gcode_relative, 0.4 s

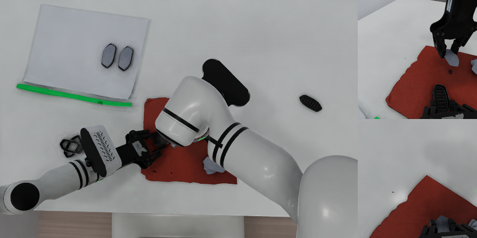R 328 -132 53, 0 0 -100, -71 -70 0, 24. L 297 -19 21, 34 -59 -73, -86 -50 0, 30. Camera 282 -191 843, 9 14 -99, 3 -99 -14

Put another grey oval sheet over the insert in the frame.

T1 G91 G1 X-4.9 Y40.9 Z1.5 A-0.2 B-0.2 C-9.1 S19.3
T2 G91 G1 X0.0 Y0.0 Z0.0 A0.0 B0.0 C0.0 S18.9
